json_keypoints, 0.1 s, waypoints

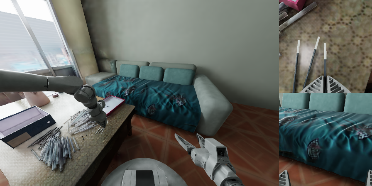R 333 -257 134, 93 0 -37, 0 -100 0, 119. L 469 305 56, 17 -1 -99, -7 -100 0, 2. Base. Camera 36 23 593, 87 0 -49, 0 -100 -1
{"right": {"points": [221.2, -257.1, 178.9, 332.7, -188.0, 134.1, 332.3, -327.0, 134.1]}, "left": {"points": [447.9, 306.2, 173.7, 467.8, 293.5, 55.5, 469.3, 315.7, 55.5]}, "base": [0.0, 0.0, 0.000]}

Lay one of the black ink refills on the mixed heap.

{"right": {"points": [221.4, -257.1, 178.4, 332.8, -188.0, 133.3, 332.4, -327.0, 133.3]}, "left": {"points": [447.9, 304.7, 175.7, 467.7, 292.3, 57.6, 469.3, 312.9, 57.5]}, "base": [-0.8, 0.3, -0.001]}
